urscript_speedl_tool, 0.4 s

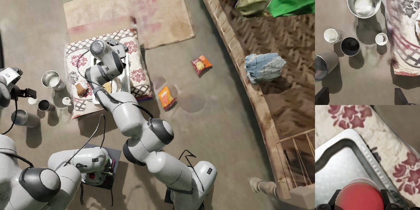R -230 1204 502, 10 98 19, 88 0 -47, 53. L -655 1050 256, 0 100 -1, 99 0 10, 88. Camera 1461, 0 98 21, 100 0 0

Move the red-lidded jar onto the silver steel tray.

speedl(in_tool([-0.020, -0.004, 0.084, 0.00, 0.00, -0.03]), a=5) # right
rq_move(215) # right
speedl(in_tool([0.000, 0.000, 0.000, 0.00, 0.00, 0.00]), a=5) # left
rq_move(0) # left
